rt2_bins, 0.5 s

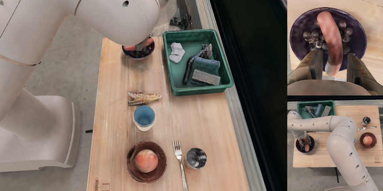R 519 282 85, -27 -6 -96, 22 -98 0, 49. Camera 502 -329 754, 4 45 -89, 100 -7 0

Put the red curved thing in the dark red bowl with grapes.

0 143 123 171 130 121 128 114
